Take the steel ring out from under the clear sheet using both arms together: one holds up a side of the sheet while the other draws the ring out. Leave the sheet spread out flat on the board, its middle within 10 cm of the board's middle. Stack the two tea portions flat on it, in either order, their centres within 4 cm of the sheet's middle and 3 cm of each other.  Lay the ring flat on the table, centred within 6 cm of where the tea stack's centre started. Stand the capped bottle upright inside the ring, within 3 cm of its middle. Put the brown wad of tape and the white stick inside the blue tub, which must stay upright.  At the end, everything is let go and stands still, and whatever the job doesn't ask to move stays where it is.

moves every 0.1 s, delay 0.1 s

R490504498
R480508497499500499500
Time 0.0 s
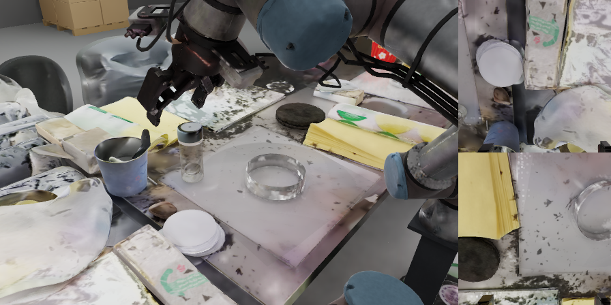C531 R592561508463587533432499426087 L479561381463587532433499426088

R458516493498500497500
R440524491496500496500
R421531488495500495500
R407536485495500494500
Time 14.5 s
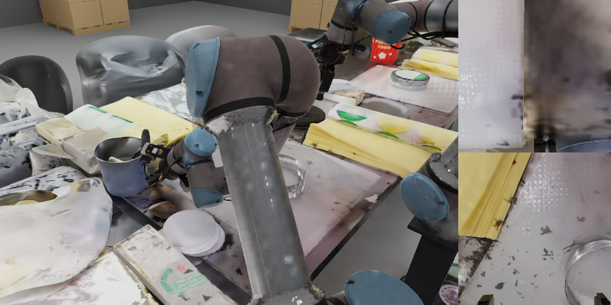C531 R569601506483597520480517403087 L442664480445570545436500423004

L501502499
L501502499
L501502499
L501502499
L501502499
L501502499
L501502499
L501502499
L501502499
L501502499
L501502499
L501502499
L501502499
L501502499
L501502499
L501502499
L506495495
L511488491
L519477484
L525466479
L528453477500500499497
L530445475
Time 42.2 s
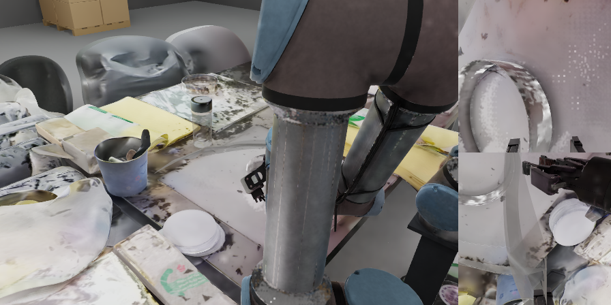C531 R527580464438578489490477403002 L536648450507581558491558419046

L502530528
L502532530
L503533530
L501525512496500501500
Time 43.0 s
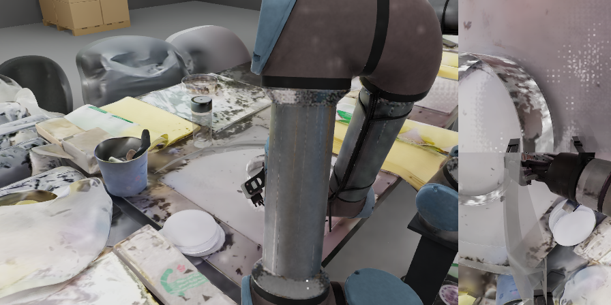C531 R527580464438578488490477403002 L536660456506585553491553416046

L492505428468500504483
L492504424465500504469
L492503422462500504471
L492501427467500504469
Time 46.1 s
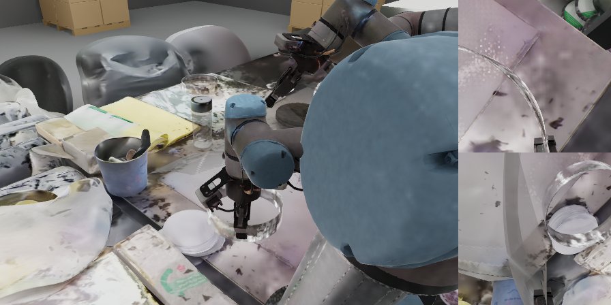C531 R525592453438578494490485402002 L504640398500600500489500401004

R498553449509500499497 L395455521
R499541460507501499497 L394458529
R500532469506501499497 L395461535
R501533468507500499497 L408467552500499500497
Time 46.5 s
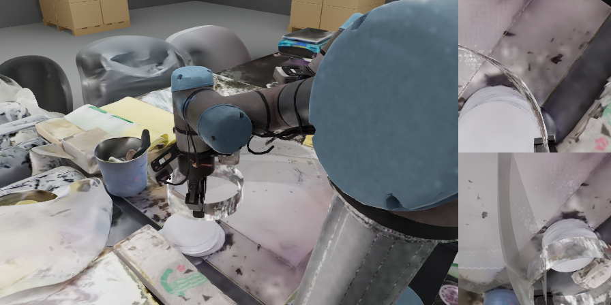C531 R524603441439579500489492401002 L479629404500600500489500401004

R501537464508500499497 L421472567500498500497
R504544458511500499497 L457483582500496500497
R506550454513499498497 L489492593500494500497
R510554452516499498497 L520501598500492500497
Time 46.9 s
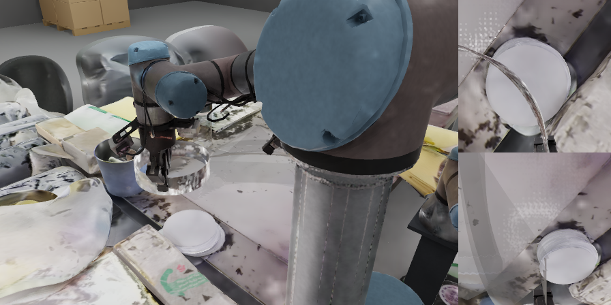C531 R525611434439579505489498401002 L464623418500600500491500400004

R512555451518499498497 L542507600500491499497
R515555451519498498497 L554510596500491499497
R517555452520498498500 L558512592500492499496
R521554457520498498500 L552511576500493500496
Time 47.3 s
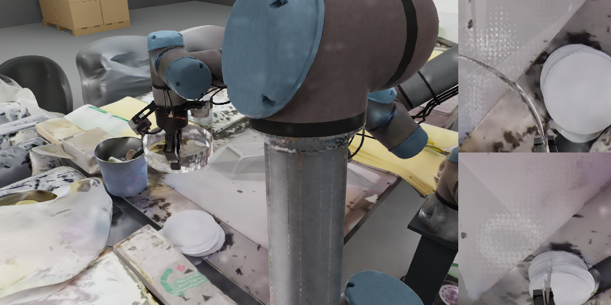C531 R527625421441579518491515402002 L472625444500600500499500400004

R524555460519497499500 L543509563500494500496
R528553467518496499500 L530506543500496500497
R531552472516495499500 L519504527
R534551477514494499497 L510502515
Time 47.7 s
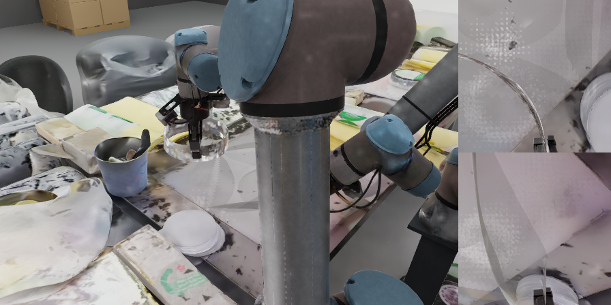C531 R532637413441576527493529404002 L481627457500600500503500400004

R536550482513494499497 L505501508
R537548485511494499497 L503501505
R537546488510494499497 L501500503
R534542489509494500497
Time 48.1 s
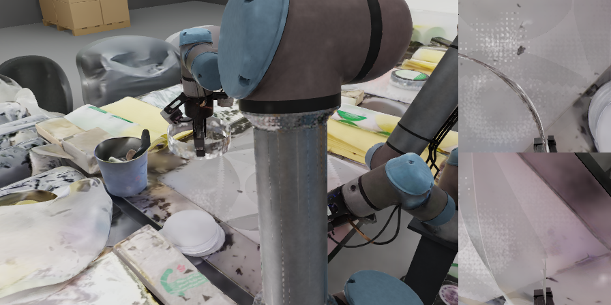C531 R540649408440573532498539408002 L483627460500600500504500400004

R532538489508494500497
R525529486506495500497
R518521484505496500497
R512513487503498500497
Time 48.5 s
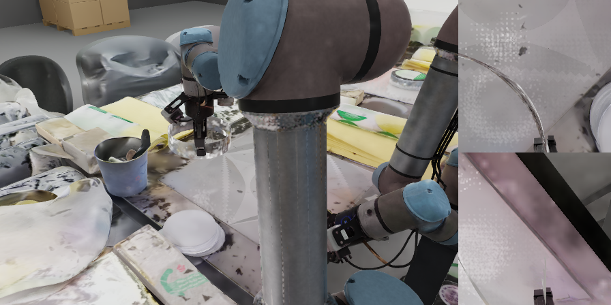C531 R547658405438571534502545411002 L483627460500600500504500400004

R507508491
R504505495
R502503497
R501502499
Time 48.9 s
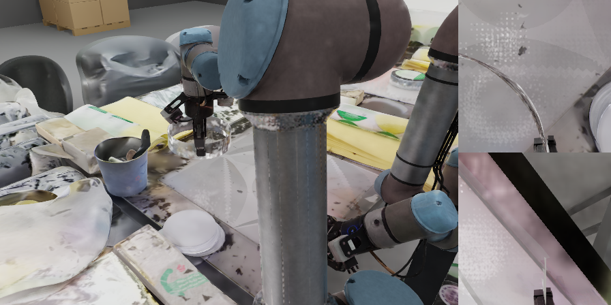C531 R549660402438570535503547412002 L483627460500600500504500400004

hold
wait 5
R502499502
R505499505
R505498505500500499529
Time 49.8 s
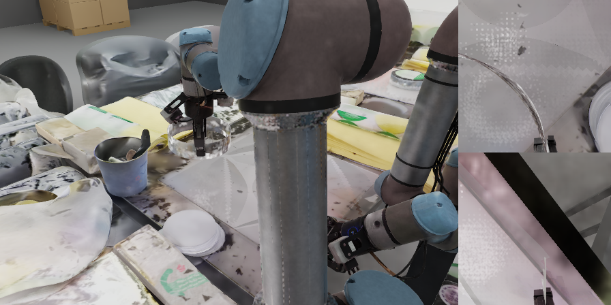C531 R550660402438570535503547412002 L483627460500600500504500400004

R504497504500500500529
R502496502500500500529
R501496501500500500529
R508493496500500500519
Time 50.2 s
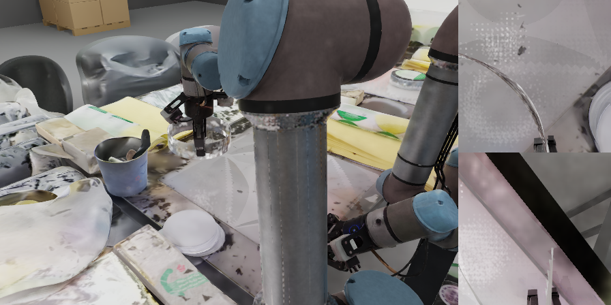C531 R550660403438570535503547412027 L483627460500600500504500400004

R514489491
R525481488 L501510500
R533474487 L501519501
R533463511 L502538501
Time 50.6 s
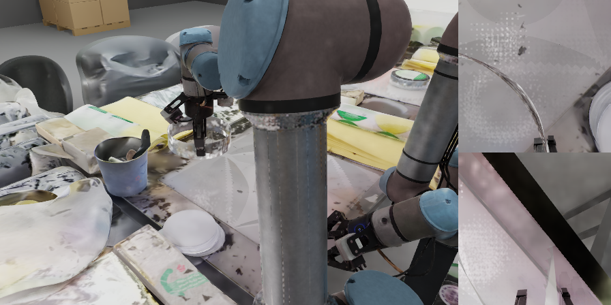C531 R553657402438570535503547412031 L483627460500600500504500400004

R530454534 L502555502
R525449560498503499500 L503568502
R521448578495507497500 L503576502
R519452590490516495500 L503575502
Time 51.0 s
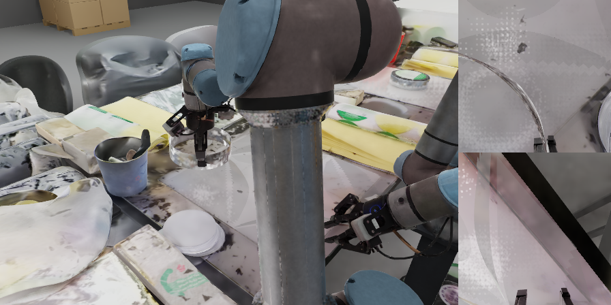C531 R561645410439571535502546411031 L483640461500600500504500400004

R517457597485524492500 L503571501
R517465598481532490500 L502559501
R516470596477538488500 L501547500
R515473593475541488500 L501532499500500500526
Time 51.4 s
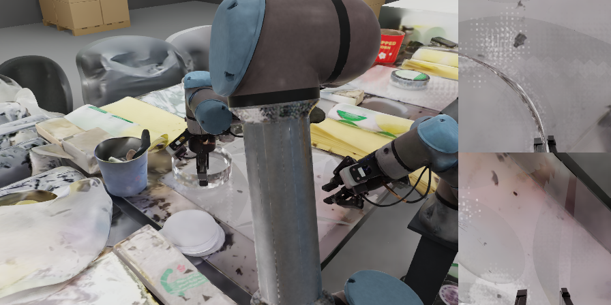C531 R564637431450578537489537408031 L484655461500600500504500400004

R515475591474543487500 L501520499500500500526
R514477586474542488500 L501511499500500500526
R514478582475541488500 L500506499500500500526
R511482569479535490500 L500504499499500500520
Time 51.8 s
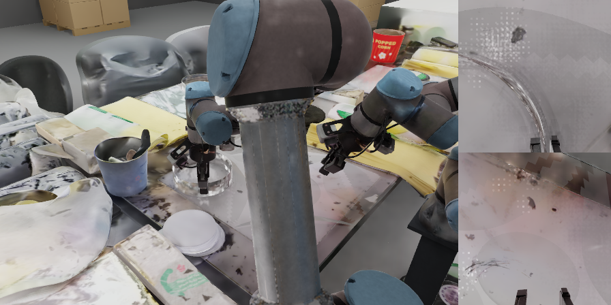C531 R567630456474591532457519412031 L484660461500600500504500400025

R509485557483529491500 L500503499499500500505
R507490538488519494500
R504493523493512496500
R503496512496506498500
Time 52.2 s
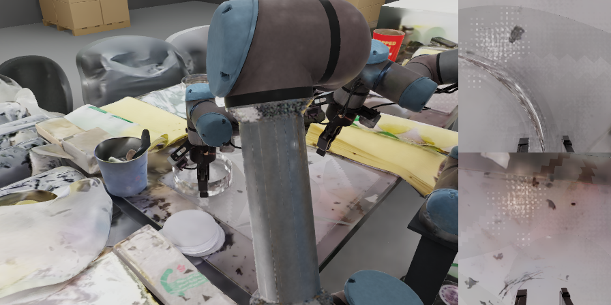C531 R569627468487596524439511422031 L484661461500600500504500400030

R501498506498503499500
R501499503
hold
hold
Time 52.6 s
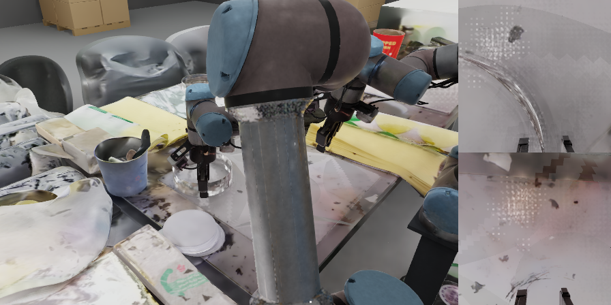C531 R569626470488597523437511423031 L484661461500600499504499400030

hold
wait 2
R500500510499503500500 L500489500
R500499521499506500500 L500478500
R500499544497513500510 L502455502
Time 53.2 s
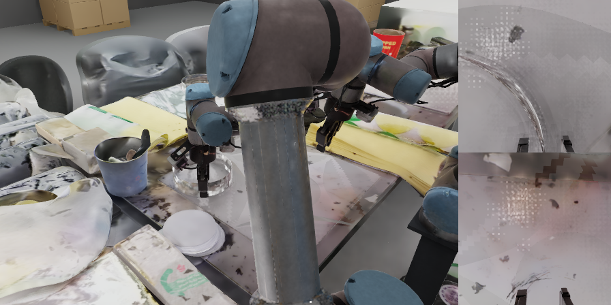C531 R569626470489597523436510424031 L484661461500600499504499400030

R501498564495518500510 L503435504501501500500
R502497585493524500519 L518426519504503499510
R502497600492528500519 L532423534507506498510
R503497609491531500520 L550439552510510497521
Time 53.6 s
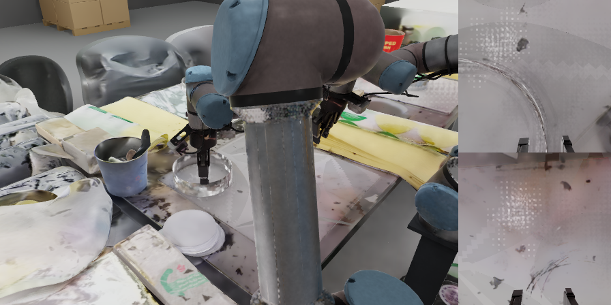C531 R569626487492598520425507435041 L486645463500600501502501400030

R503497614490533500517 L564455566512512496521
R504497617490534500519 L573470575514514496527
R504497618490534500517 L579480581515515496522
R506499619490534500518 L581487585515516496527
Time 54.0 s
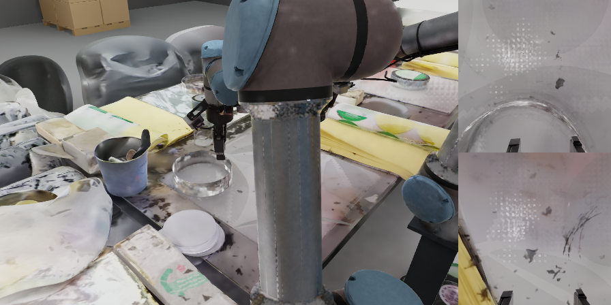C531 R569625511496599514411503454057 L499635477503599510494510401048

R507500618490534500515 L581492586515516496522
R510504618490533501515 L579496589516515496524
R512507617489533501513 L576499592516514496519
R516512616489532501512 L571504596516512496519
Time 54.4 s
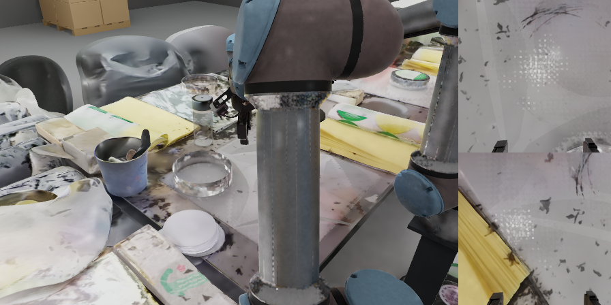C531 R571624539499600506402500481073 L518633498508597522482523404070

R520516615488531501510 L567508598516510496513
R524521614488530502509 L560513602517508496512
R527524612488530502507 L555517604517506496508
R531529610488529503500 L548522606517504496505
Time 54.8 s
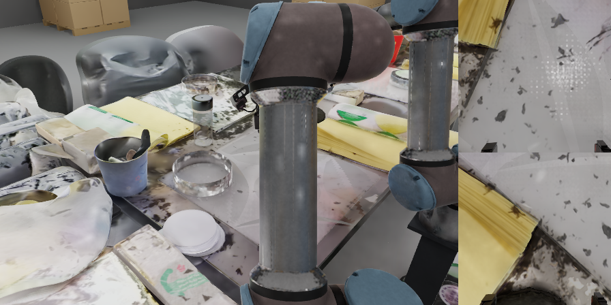C531 R576628571498600496401498510084 L536634525514592536474538411086

R535533608487528503500 L543526607516503496500
R538536606487527504500 L540529608516502496500
R540539604487527504500 L537530609516501497500
R539539599488525504500 L535530605516500497500
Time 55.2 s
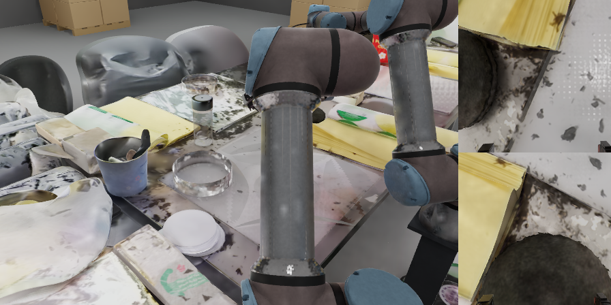C531 R583634594494599487405498530087 L545639548517587546474550417088

R538538595488524504500 L533530600515500497500
R532533579490520503500 L527526584513500497500
R527528565492517502500 L522522569510500498500
R518520543494511502500 L515516546507500498500
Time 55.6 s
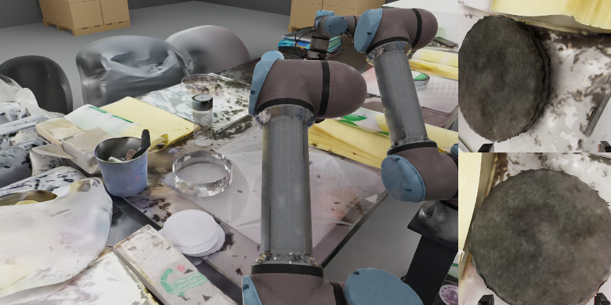C531 R591643617487597480413499549087 L552645572520580557475560424088

R511513526496507501500 L510511528504500499500
R506508513498504501500 L505507515
R503505506 L503505507
R501503503 L501503503
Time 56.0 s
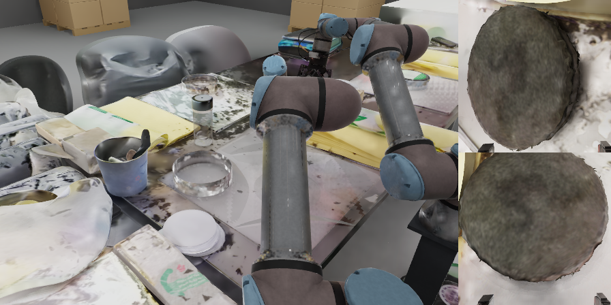C531 R595646625485596477417500555087 L555648581520577561475564427088

R501502501 L501503501
L500502500
hold
hold
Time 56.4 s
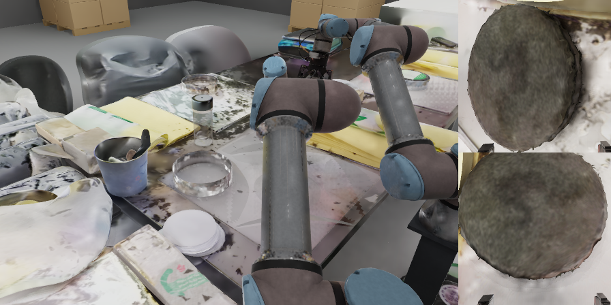C531 R595647626484596477417500556087 L555648581520577561475564427088

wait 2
R501509497 L509500501
R502517495 L519500503
R503531493 L522511506
R504541491 L521522508
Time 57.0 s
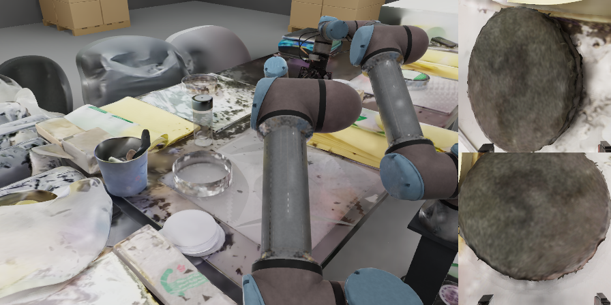C531 R595651625484596477417500556087 L558649582521577561475564427088

R504547493 L516529510
R503551494 L513532511
R499543492 L510529511
R495536489 L509524511
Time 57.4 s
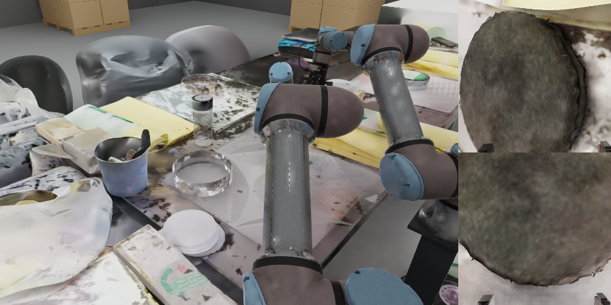C531 R596661623484596477417500556087 L562656584521577561475564427088

R487527484 L506517509
R480516480 L504510506
R480507481 L502506504
R482500483 L501503502
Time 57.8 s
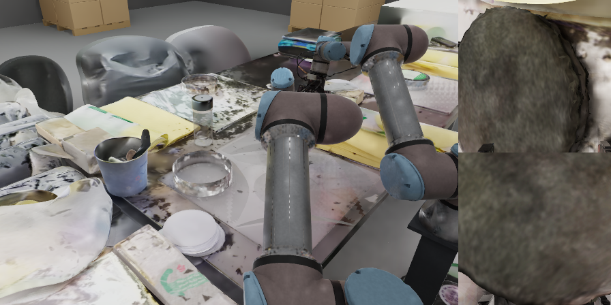C531 R593668619484596477417500556087 L563660586521577561475564427088

R485499484
R487499485
R490499489
R493499492
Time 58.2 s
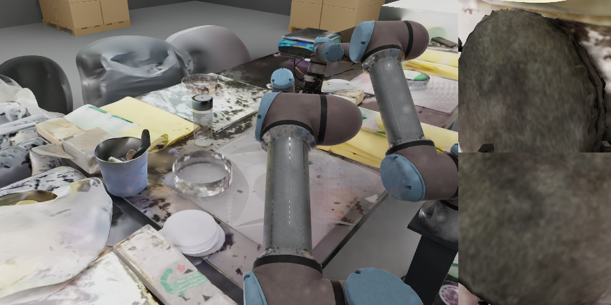C531 R591669616484596477417500556087 L563660586520577561475564427088

R495499495
R496499496
R497499497
R497499498
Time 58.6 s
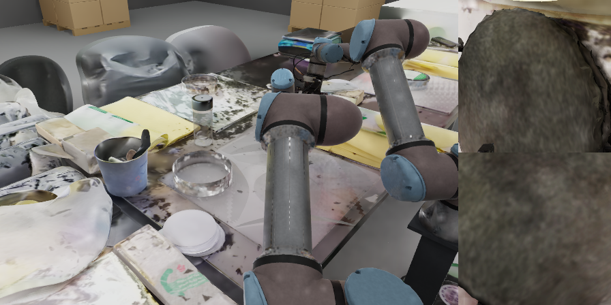C531 R590669615484596477417500556087 L563660586520577561475564427088

R497499498
R497499498
R497499498
R497499498
R497499498
R497499498
R497499498
R497499498
R497489497 L499489499
R496479497 L499478498
R486471486 L489469487
R476463476 L479460477
R464466463 L467463464
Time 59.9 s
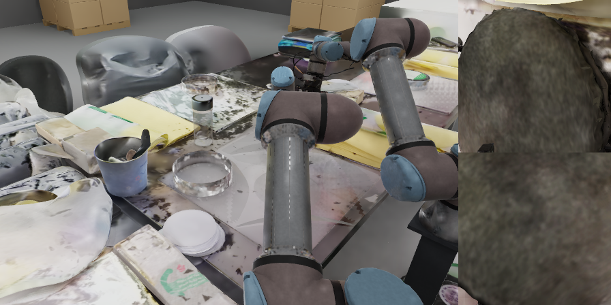C531 R588664613484596477417500556087 L562656585520577560476563427088

R456472453 L458468454
R450480446 L452476447
R446486442 L448482443
R444490439 L447487440
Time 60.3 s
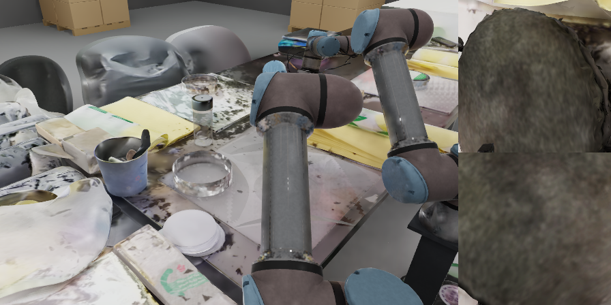C531 R578659602484596477417500556087 L552650573520577560476563427088

R444493437 L447491439
R448494434 L450493435
R451495431 L454494432
R459496427 L461494428
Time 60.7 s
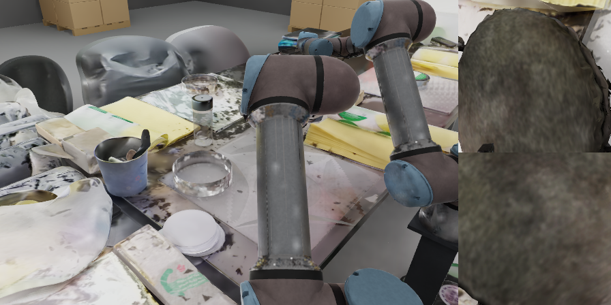C531 R567658589485596477417500556087 L541649560520577560476563427088

R465497423 L468495425
R474497420 L476495422
R481497418 L483496420
R488498417 L491496418
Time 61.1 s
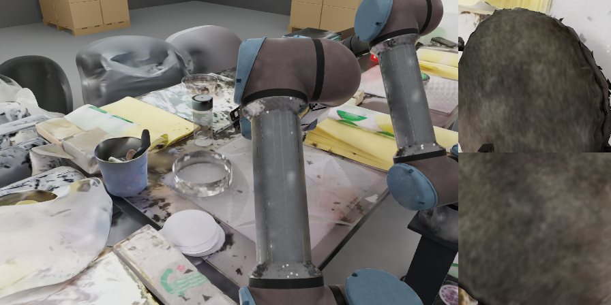C531 R558657569485596477417500556087 L532649540520577560476563427088

R493498416 L496496417
R497498415 L500496417
R500498415 L502496417
R501499415 L504497417
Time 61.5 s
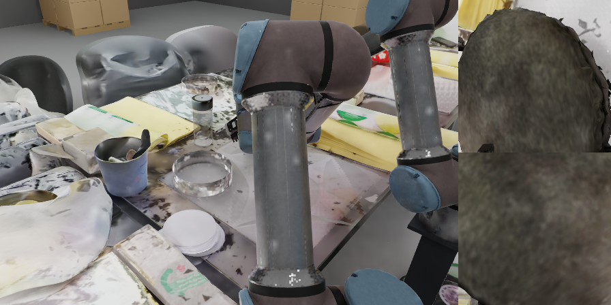C531 R557657549485596477417500556087 L531649520520577560476563427088

R502499415 L504497417
R502499415 L504497417
R502499415 L505497417
R502499415 L505497417
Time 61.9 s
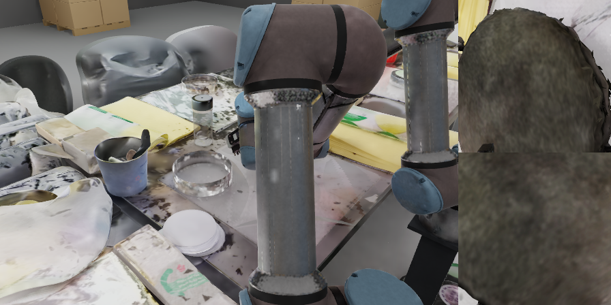C531 R558657529485596477417500556087 L532649500520577560476563427088

R503499415 L505497417
R503501417 L505499419
R503503418 L504501420
R502514435 L503512437
